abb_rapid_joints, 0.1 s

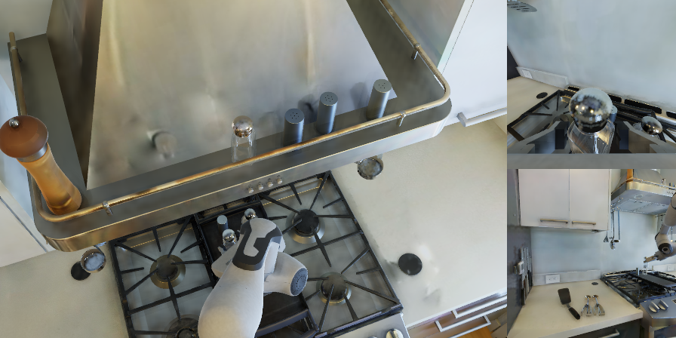R joints 18 17 -38 -129 109 132 -87, 592 -133 225, 77 38 -51, 43 -90 -3, 49. Camera -1 -2 1566, 50 -17 -85, -33 -94 -1
MoveAbsJ [17.7,17.3,-37.9,-128.9,109.3,132.5,-86.7], vmax, fine, tool0;
g_MoveTo 49.1;

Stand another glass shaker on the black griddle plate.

MoveAbsJ [14.4,29.4,-35.4,-121.4,116.3,128.0,-90.5], vmax, fine, tool0;
g_MoveTo 43.8;
